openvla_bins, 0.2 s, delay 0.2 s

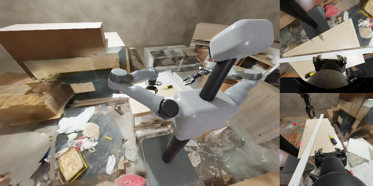R 542 -120 1234, -71 51 49, -3 -71 70, 72. L 121 9 1097, 5 61 79, -98 -13 17, 89. Camera 867, 1 -73 -68

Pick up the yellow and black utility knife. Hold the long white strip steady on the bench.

112 126 139 127 121 118 206 143 130 137 130 161 157 255
